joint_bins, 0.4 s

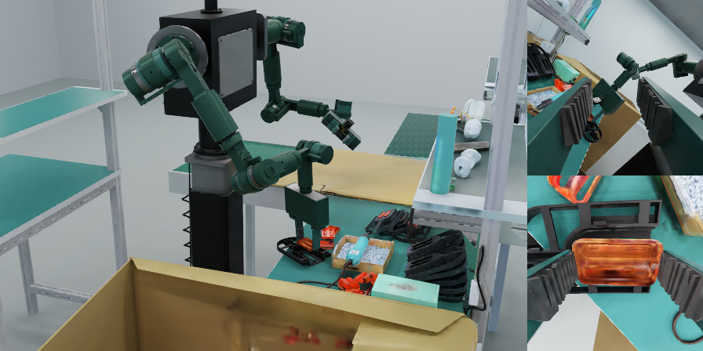R joints -58 86 34 -79 28 89 10, 331 -89 61, 4 7 -100, 85 -53 0, 68. L joints 95 76 -97 -92 -114 68 54, 325 251 297, 24 -96 12, -76 -11 64, 39. Torso joints 84. Base. Camera 854 -1714 891, -36 87 -34, 93 38 0

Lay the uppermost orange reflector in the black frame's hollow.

127 128 127 134 127 121 121 84 128 128 128 128 128 128 128 124 128 128 128 128
